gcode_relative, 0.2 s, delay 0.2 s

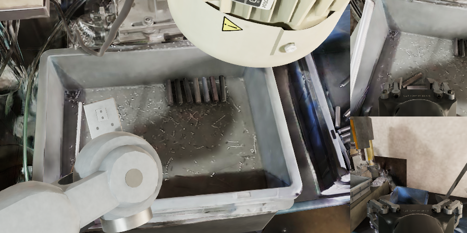R 304 -452 290, 88 38 -28, 39 -92 0, 102. L 455 294 35, 49 12 -87, 26 -97 1, 54. Camera 159 194 730, 46 -1 -89, -2 -100 0

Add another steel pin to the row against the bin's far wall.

T2 G91 G1 X0.0 Y-0.5 Z-0.9 A0.0 B0.0 C0.0 S55.7
